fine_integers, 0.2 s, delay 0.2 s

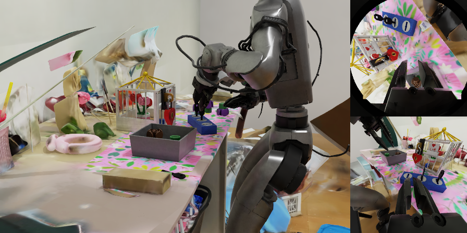R 127 -91 76, 68 71 -15, 72 -69 1, 7. L 179 77 110, 31 -41 -86, -63 59 -51, 23. Camera -66 1226 368, 26 -94 -24, -96 -26 0
12687,-9096,7618,-18901,-8186,-16336,652,17947,7749,11002,-11241,26859,-7823,2300

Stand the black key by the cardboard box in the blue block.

12573,-8818,7702,-18788,-8185,-16303,672,17423,15221,11366,-17906,22909,-10708,2932
